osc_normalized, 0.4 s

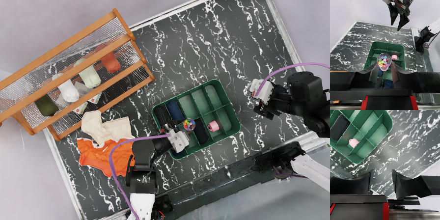R 277 -245 176, 41 34 -85, 74 -67 9, 56. L 296 26 218, 17 -96 -21, -98 -18 2, 38. Camera 349 85 898, 3 -1 -100, -38 -92 0

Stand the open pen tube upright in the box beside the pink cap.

[0.049, -0.188, 0.063, 0.087, 0.015, -0.239, -0.21, -0.129, -0.260, 0.002, -0.044, -0.031, 0.021, 1.00]
